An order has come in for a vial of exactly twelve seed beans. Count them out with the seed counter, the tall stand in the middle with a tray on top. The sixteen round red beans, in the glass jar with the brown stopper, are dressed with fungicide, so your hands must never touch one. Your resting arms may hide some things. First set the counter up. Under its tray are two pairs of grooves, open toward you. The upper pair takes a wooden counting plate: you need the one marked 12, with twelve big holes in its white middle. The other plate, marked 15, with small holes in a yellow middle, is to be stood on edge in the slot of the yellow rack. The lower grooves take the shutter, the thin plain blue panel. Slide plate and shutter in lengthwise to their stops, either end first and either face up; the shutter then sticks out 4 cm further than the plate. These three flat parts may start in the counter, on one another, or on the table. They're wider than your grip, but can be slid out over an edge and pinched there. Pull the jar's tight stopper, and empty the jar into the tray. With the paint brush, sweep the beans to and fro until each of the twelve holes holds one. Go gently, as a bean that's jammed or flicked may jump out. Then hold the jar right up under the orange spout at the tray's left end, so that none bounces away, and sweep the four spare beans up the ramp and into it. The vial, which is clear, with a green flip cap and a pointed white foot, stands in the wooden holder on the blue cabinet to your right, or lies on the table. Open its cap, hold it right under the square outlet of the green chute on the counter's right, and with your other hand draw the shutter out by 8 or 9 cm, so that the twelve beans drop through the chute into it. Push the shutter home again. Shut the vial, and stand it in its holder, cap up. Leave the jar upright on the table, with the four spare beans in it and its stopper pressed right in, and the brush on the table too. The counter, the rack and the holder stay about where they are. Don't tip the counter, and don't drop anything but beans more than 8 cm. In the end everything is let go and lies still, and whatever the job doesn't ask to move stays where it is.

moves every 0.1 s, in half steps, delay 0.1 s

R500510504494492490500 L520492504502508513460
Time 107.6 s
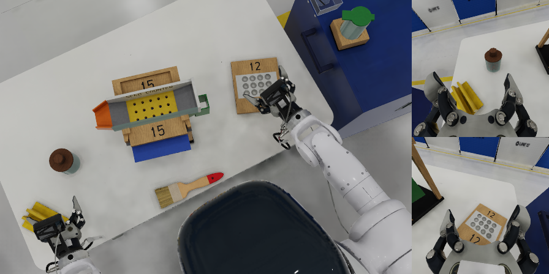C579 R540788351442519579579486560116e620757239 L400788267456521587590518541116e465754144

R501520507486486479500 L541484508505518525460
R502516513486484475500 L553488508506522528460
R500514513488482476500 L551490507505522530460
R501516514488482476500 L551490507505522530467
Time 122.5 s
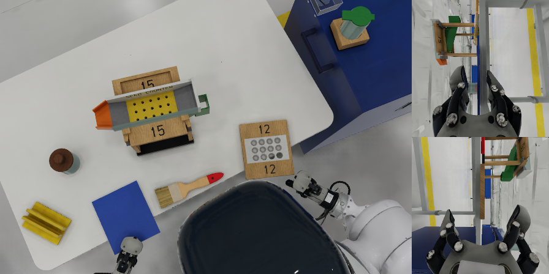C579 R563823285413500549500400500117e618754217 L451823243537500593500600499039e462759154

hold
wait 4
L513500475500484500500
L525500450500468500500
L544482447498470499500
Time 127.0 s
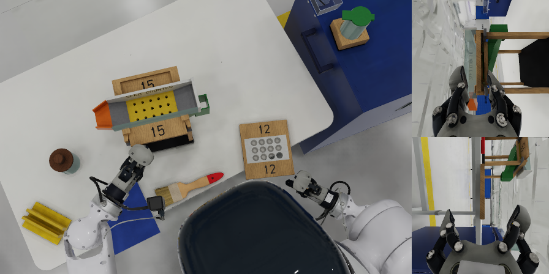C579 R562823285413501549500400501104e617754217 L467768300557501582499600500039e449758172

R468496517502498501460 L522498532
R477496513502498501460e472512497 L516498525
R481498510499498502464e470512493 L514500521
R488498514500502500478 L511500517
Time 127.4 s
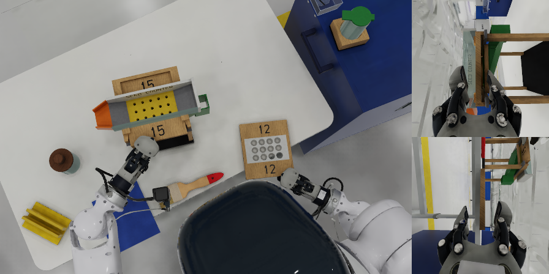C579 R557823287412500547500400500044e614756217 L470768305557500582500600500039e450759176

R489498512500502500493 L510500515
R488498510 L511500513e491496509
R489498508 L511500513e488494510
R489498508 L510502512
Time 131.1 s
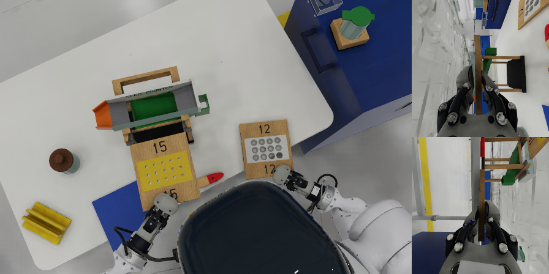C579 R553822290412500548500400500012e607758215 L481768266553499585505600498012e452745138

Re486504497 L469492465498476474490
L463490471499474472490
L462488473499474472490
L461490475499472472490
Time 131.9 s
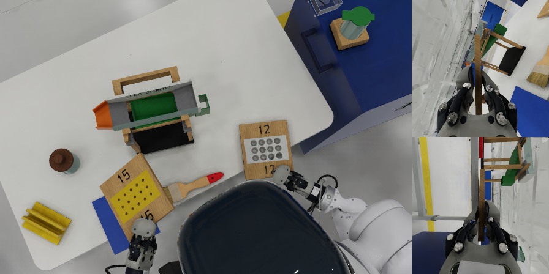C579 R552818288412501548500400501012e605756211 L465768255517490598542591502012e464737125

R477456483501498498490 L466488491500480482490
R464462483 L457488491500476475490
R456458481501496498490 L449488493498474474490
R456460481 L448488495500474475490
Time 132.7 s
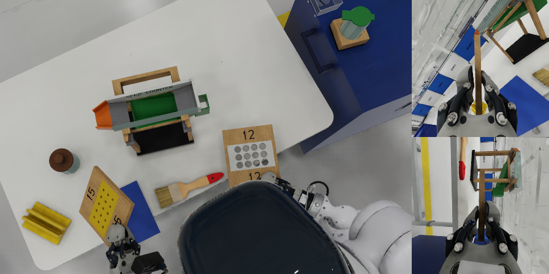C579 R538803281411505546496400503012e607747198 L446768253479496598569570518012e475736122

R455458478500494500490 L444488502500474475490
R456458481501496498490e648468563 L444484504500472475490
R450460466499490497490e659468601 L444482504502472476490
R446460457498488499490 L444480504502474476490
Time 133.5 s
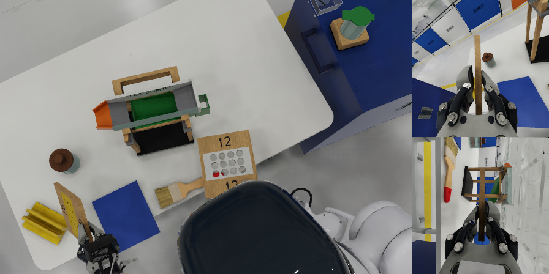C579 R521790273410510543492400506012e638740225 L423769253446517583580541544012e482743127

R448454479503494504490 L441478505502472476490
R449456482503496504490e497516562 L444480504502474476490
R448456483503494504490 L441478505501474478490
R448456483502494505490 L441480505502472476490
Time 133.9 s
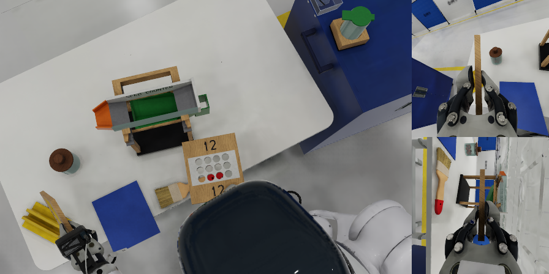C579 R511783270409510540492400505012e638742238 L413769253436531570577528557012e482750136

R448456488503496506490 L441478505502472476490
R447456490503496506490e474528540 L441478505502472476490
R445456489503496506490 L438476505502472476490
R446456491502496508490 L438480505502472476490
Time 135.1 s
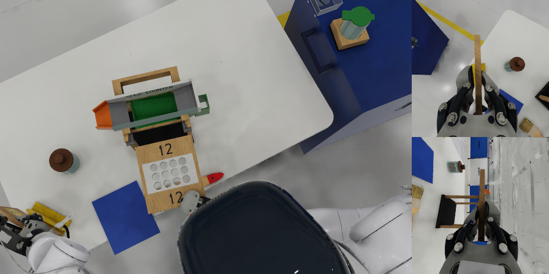C579 R487767265407502536499400501012e623755254 L386767254434565537550501587012e466764172

R492490507e488500535 L491512500501494498490
R492490507e487498541 L493508501
R492490507 L492508502502496496490
R493490505 L493508501
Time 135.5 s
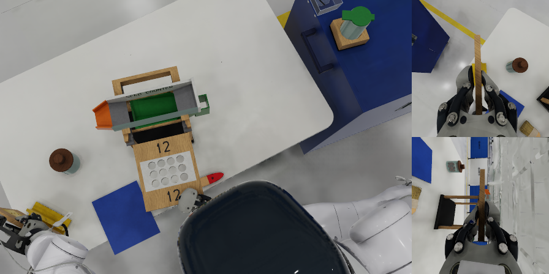C579 R485767267407502536498400501012e621754259 L385771253434567535547501588012e466764173

R494492506 L491508500
R495492504e489496533 L494504499503498499490
R496492503e489496533
R496490500 L498496499
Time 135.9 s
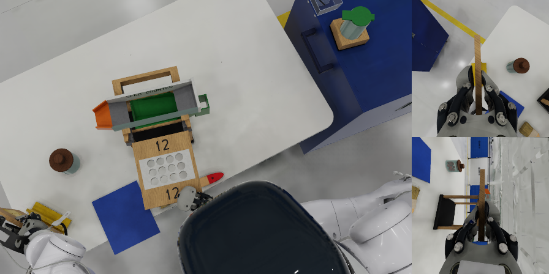C579 R485767268407502536498400501012e620754262 L384772253435567535547500588012e466764174

R498492499 L498496499
R500494500 L498496499
R498494499 L497496501
R498494499 L499496502
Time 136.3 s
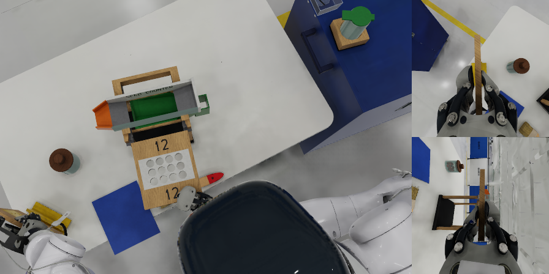C579 R485766268407501536499400501012e620754263 L384772253435567535546500589012e466764174

R498496499 L499496502
R498496499
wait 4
R498498504 L500510500
R496498507 L500520500
R497500514 L501528498
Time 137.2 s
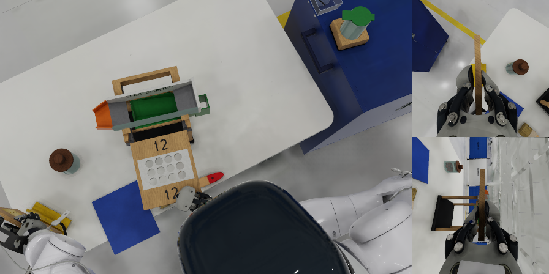C579 R484765268407501536500400501012e619754265 L384773254434566535546499589012e466764174

R498502517e493492530 L502528496
R498506517e491490534 L501524498
R496508516 L501524498
R498514512500500496490 L503524499
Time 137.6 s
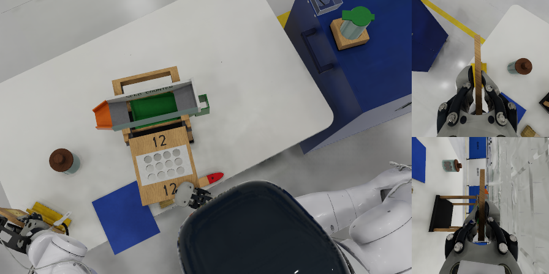C579 R483766271407500536500400501012e618753268 L383777254434566535546499589012e468764173

R501516512 L503524499
R500512513 L503526499
R500506513e495492522 L503526499
R501504512e494490524 L504522497
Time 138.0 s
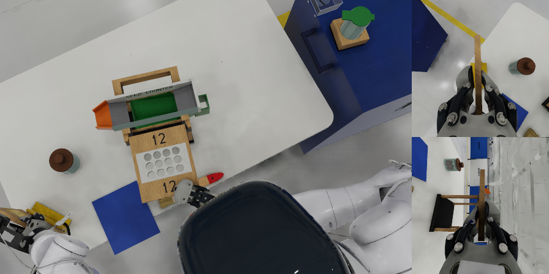C579 R483767273407502535499400501012e618752270 L383780254434566535546499589012e469764172

R500504513 L503518499
R499504515 L503516499
R498504517 L503518499
R499504520 L503518499
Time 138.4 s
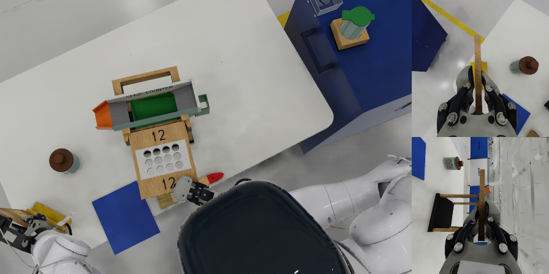C579 R482767275406502535499400501012e617752272 L383783253434566535546499589012e470765172

R500504513 L503512499
R501504507 L503508499
R501504503 L502506501
R503504504 L502506501
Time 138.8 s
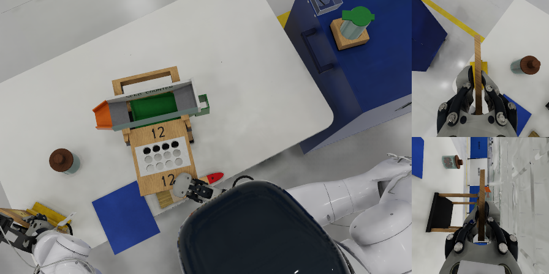C579 R482767276406502535498400501012e617751273 L384784253434567535546499589012e471765171

R503502504 L502504501
R501502503
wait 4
R498502517 L500500500500500500533
R494502533 L500500500500500500533
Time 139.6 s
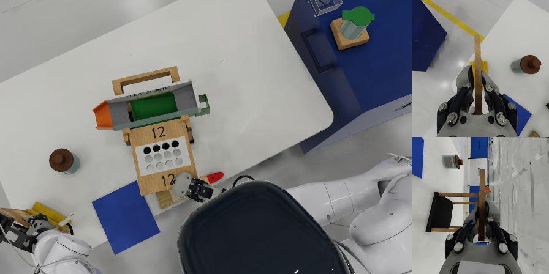C579 R482767277407502535498400501012e616751274 L384784253434567535546499589018e471765171

R492500541 L500500500500500500526
R491498538 L500502500498500499508
R494498533 L519480490
R495498527 L538458480
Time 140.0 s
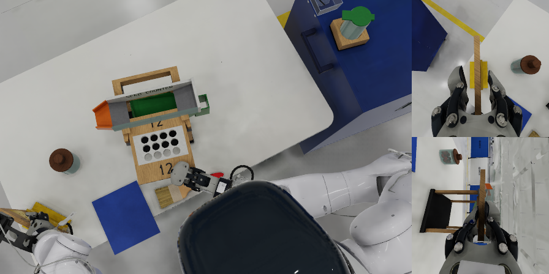C579 R481768285407503536498400501012e616750276 L385783253435568534546500589044e471765171

R494498524501498503490 L544444476
R496498516 L528466486
R497500523 L533476481501506507500
R493498530 L548478469501510512500
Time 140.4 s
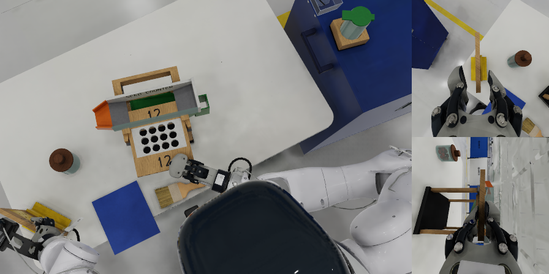C579 R480768289406502535499400501012e615749278 L392775249434566536547500588044e475763164

R493498539 L557490460500516518500
R493500539 L559506457499520522500
R493500539 L561520453499522522500
R491500538 L562522452499522522500
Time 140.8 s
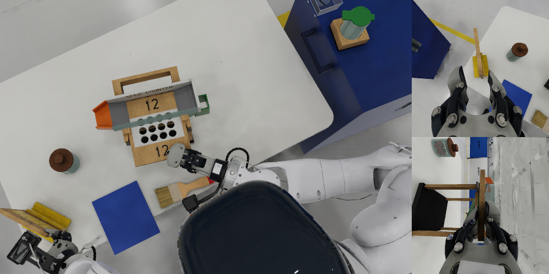C579 R478768297406502535499400501012e614749280 L402773242429553546558508581044e486757147

R491500538 L563524450497522523500
R491498538 L563526450497522523500
R493498535 L561526449495522522500
R492500532 L560526451495522522500
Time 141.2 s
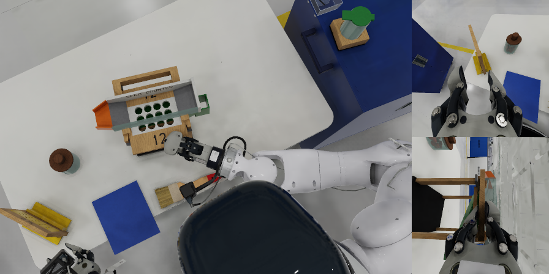C579 R476768304406502535499400501012e612748282 L414774234428538558568519571044e496741129

R493500526 L560526451497522523500
R495500522 L560528451497522523500
R497498510 L560528451495522522500
R500498504 L559528450497522523500
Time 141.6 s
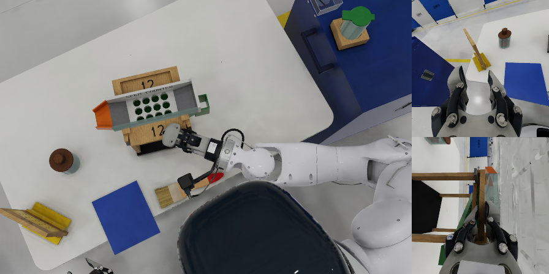C579 R475768308406501534499400501012e611748283 L425777225432524570573533560044e501727119

R500498504 L553530456498522526500
R500498504 L550534461495524527500
R500500504 L543534471495524527500
R500498504 L536534476498524526500
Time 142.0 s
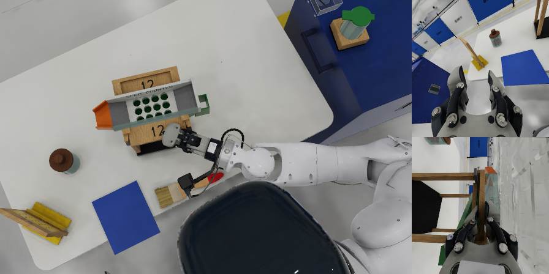C579 R475768308406501534499400501012e611748283 L436781219442512581574549546044e500721116

R500498504 L532536483499524527500
R500498504 L527536487498524529500
R500500504 L522538493497524528500
R500500504 L517538498497524528500
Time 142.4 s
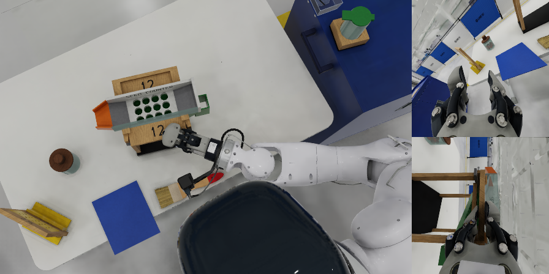C579 R475768308406501534499400501012e611748283 L442787216456501590570564533044e495725117

R500498504 L512538502499524527500
R500498504 L511540506499524527500
R500498504 L508542511498524529500
R500498504 L505542512498524529500
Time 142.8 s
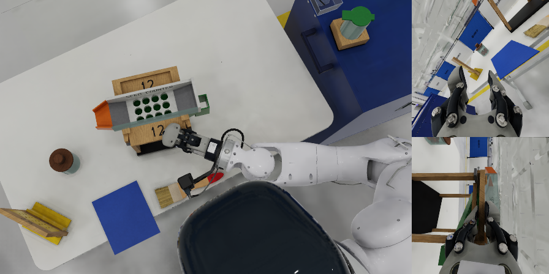C579 R475768308406501534499400501012e611748283 L445794218474494596560577521044e488733120

R500500504 L501542514498524529500
R500498504 L500544518498524529500
R500498504 L498544521500524530500
R500500504 L498544521500524530500
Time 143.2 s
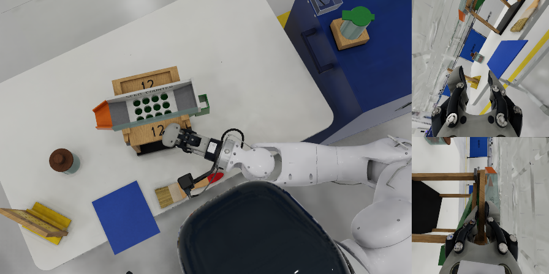C579 R475768308406501534499400501012e611748283 L447803221493491599546588511044e480742127

R500500504 L495544522498524529500
R500498504 L495544522498524529500
R500498504 L495544522498524529500e469540554
R500500504 L495544522498524529500e469538558
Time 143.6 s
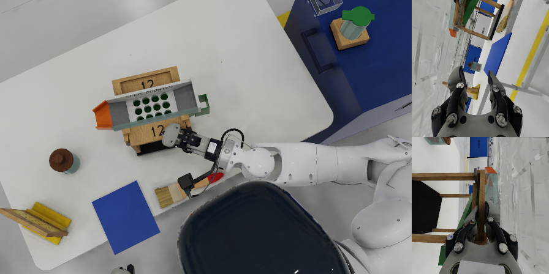C579 R475768308406501534499400501012e611748283 L448812225515493599528596503044e472750136

R500500504 L490538524500518525500
R500498504 L491532520500516521500
R500498504 L496528516500514518500
R500498504 L495516509499508511500
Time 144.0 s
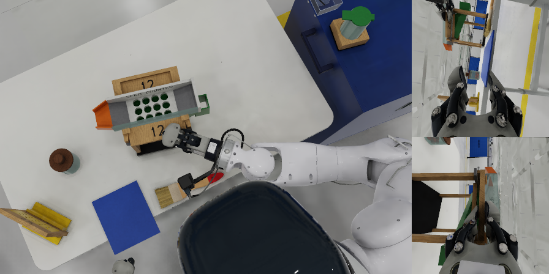C579 R475768308406501534499400501012e611748283 L447818229528496596512599501044e467755145

R500500504 L496512507500506509500
R500500504 L500514504500508509500
R500498504 L497514505500508509500
R500498504 L496514507500508509500
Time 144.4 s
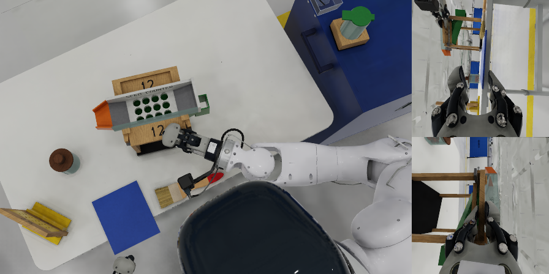C579 R475768308406501534499400501012e611748283 L447821230533498594506600500044e464757149

R500500504 L496514507500508509500
R500500504 L498514508500508509500
R500498504 L498510504499504506500
R500498504 L497504501
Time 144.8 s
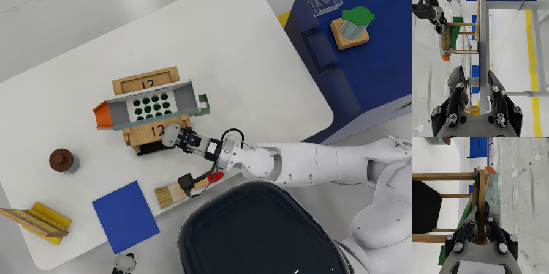C579 R475768308406501534499400501012e611748283 L447823232538500593501600500044e461757152

R500500504
R500500504
R500498504
R500498504
R500500504
R500500504
R500498504
R500498504
R500500504
R500500504
R500498504
R500498504
R500500504 L508500520500500500491
R500500504 L513500534500500500492
R500498504 L515496540503500499494
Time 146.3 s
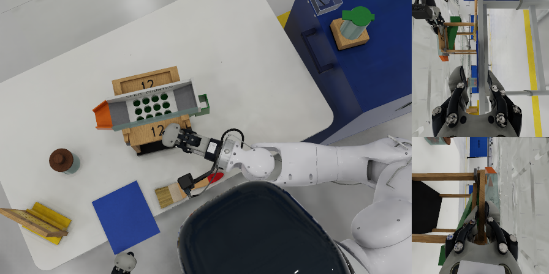C579 R475768308406501534499400501012e611748283 L448824234537501593500600499037e461758153

R500498504 L511496531
R500500504 L509496525
R500500504 L508496523
R500498504 L507496522
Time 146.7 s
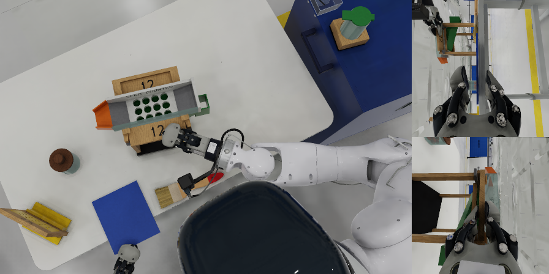C579 R475768308406501534499400501012e611748283 L450824239537501593500600499036e462759155

R500498504 L506498519
R500500504 L506496519
R500500504 L507496517
R500498504 L507496517
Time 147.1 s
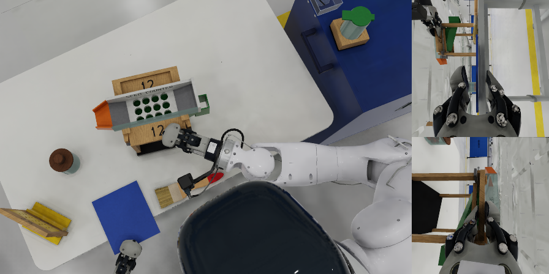C579 R475768308406501534499400501012e611748283 L451824242537501593500600499036e463759155

R500498504 L505498512
R500500504 L501496507
R500500504 L500498504
R500498504 L500498504
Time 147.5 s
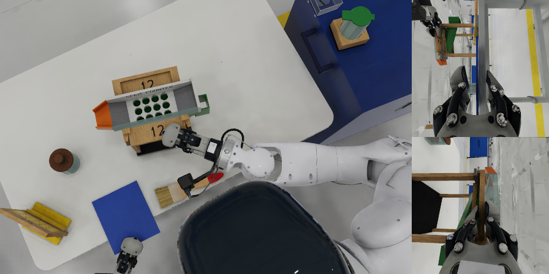C579 R475768308406501534499400501012e611748283 L451824243537500593500600500036e463759156

R500498504 L501498503
R500500504
R500500504
R500498504
R500498504
R500500504
R500500504
R500498504
R500498504
R500500504500500500540 L500500500500500500464
R500500504500500500540 L500500500500500500464
R499498502502500501531 L500500500500500500477
R501500498500500500511
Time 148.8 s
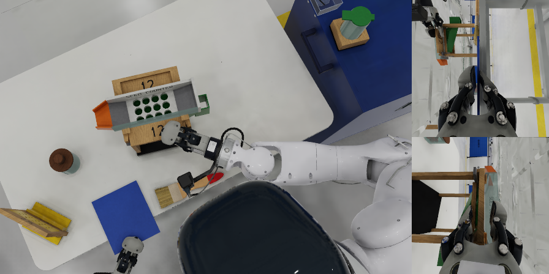C579 R475767308406501535499400500049e611748283 L451823243537500593500600500004e463760156

hold
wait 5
R525502486
R551500473
R564506469494500499500
